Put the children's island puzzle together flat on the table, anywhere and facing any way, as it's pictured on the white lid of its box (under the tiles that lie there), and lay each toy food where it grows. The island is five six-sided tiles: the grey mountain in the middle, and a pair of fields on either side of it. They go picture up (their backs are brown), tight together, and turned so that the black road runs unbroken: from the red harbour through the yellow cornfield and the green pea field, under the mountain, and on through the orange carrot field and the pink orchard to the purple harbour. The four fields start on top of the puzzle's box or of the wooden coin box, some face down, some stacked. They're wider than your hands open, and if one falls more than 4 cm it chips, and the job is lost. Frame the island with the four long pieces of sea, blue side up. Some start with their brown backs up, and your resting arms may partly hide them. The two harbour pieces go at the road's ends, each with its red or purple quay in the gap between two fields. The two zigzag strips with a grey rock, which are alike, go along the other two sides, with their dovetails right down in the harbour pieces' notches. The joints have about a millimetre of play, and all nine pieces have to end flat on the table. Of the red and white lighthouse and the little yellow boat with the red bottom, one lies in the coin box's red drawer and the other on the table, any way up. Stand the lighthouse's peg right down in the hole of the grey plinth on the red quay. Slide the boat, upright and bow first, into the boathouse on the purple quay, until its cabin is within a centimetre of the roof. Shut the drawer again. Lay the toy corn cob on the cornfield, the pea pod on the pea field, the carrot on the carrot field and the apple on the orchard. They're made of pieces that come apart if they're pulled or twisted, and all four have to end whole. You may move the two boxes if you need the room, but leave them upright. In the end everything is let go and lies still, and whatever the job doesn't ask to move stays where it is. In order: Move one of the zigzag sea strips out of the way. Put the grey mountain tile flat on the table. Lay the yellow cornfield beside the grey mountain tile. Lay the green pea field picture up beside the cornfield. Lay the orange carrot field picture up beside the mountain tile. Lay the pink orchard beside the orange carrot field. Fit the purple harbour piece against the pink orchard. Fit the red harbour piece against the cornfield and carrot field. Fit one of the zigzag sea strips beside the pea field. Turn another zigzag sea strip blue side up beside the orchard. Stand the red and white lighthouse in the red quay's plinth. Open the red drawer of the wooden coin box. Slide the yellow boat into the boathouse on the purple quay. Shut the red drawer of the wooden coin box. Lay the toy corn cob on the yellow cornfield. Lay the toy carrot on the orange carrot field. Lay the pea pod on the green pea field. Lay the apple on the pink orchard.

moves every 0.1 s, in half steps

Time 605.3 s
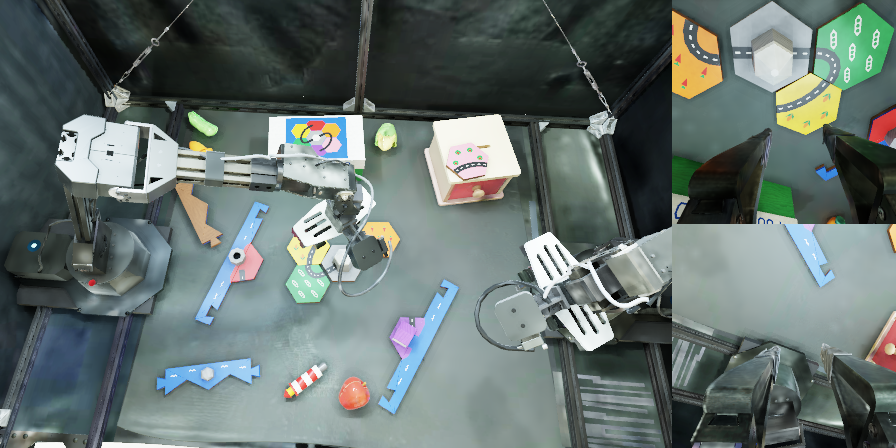C565 R580664292490599510457486589032 L505702334488599500417490445039

L543494512494540492500
L543494512496540492500
L543494512496540492500
L543492512496540492500
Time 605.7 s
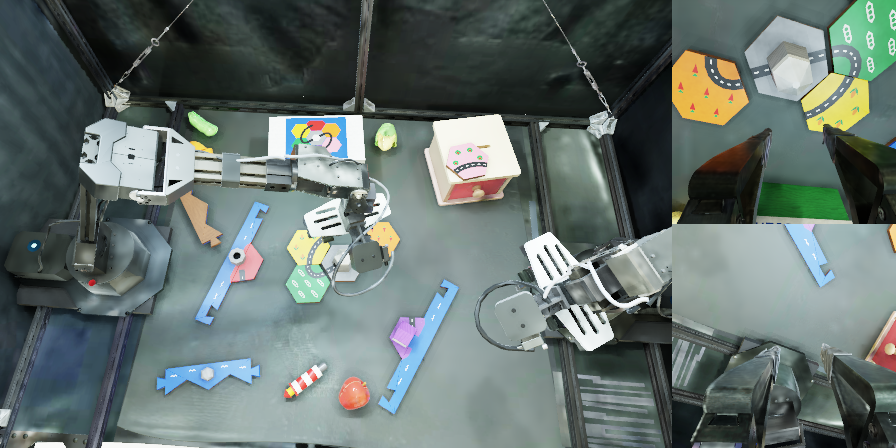C565 R580664292490599510457486589032 L512703335490599500405490469039

L543490514496540492500
L541492514496540492500
L543492514496540492500
L541492514496540492500
